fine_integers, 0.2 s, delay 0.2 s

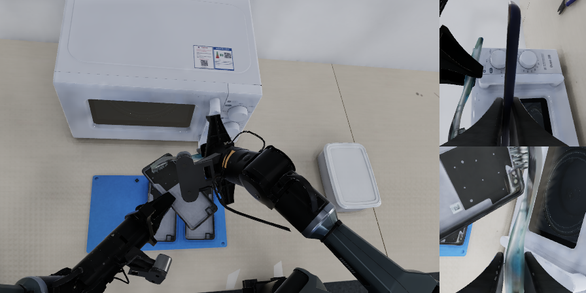R 266 -132 247, 49 23 -84, 82 20 53, 15. L 186 -62 210, 70 -70 -15, -10 11 -99, 6. Camera -5 -10 867, 41 -22 -88, -8 -98 21
26555,-13249,24723,16906,22176,7191,1536,18609,-6192,20964,-7812,19067,-16306,607

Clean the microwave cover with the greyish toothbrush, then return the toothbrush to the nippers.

28137,-17160,23827,18219,21740,6377,0,19837,-3527,17978,-6426,20639,-16162,0
